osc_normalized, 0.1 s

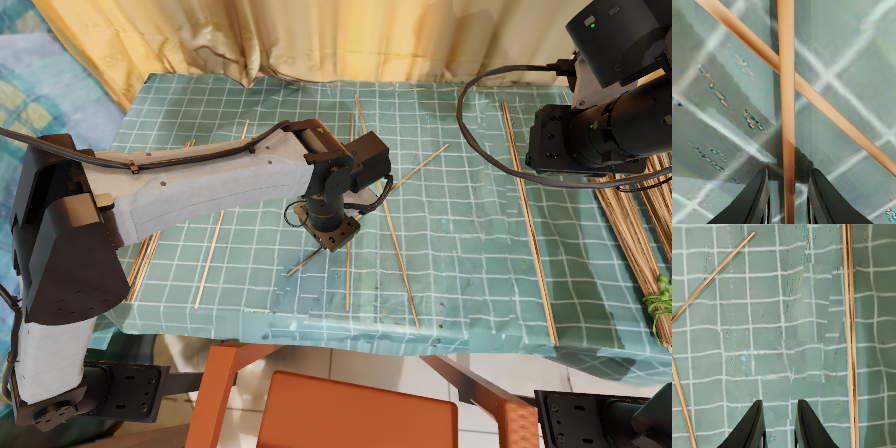R 312 -238 222, 45 -2 -89, -4 -100 0, 17. L 274 43 16, -1 0 -100, -72 -69 0, 21. Camera 52 1 542, 43 5 -90, 6 -100 -3

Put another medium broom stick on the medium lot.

[0.000, 0.000, 0.000, 0.000, 0.000, 0.000, 0.64, 0.001, -0.002, 0.002, 0.000, 0.000, 0.000, 0.56]
